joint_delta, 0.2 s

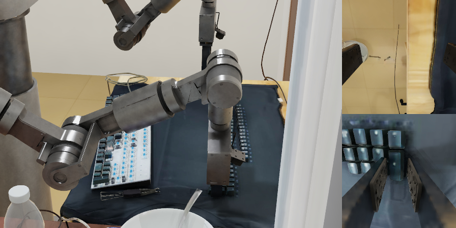R joints 145 -95 -87 -62 6 116 2, 544 -208 18, -1 19 -98, 5 -98 -19, 22. L joints -118 -88 105 -108 -12 134 -21, 476 423 53, -1 0 -100, 2 -100 0, 94. Camera 573 -1208 713, -11 88 -46, 99 13 0

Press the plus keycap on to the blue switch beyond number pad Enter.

R500501499502500499500499 L503500500498501498500499
